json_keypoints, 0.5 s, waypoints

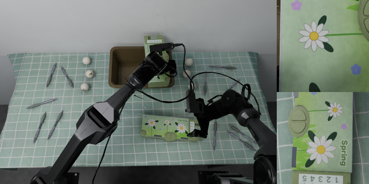R 224 -206 111, -6 41 -91, 99 -8 -10, 99. L 455 -88 142, 47 -11 -88, 4 -99 15, 93. Camera 4 12 871, 42 -2 -91, -2 -100 1
{"right": {"points": [231.2, -255.5, 220.2, 165.1, -200.9, 117.1, 283.5, -210.6, 105.2]}, "left": {"points": [399.1, -74.7, 247.0, 457.6, -143.9, 150.2, 453.0, -32.0, 133.6]}}

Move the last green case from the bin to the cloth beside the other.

{"right": {"points": [231.2, -255.5, 220.0, 164.9, -201.0, 117.0, 283.6, -210.5, 105.1]}, "left": {"points": [397.8, -74.5, 254.6, 458.0, -132.6, 157.6, 454.8, -44.1, 144.1]}}
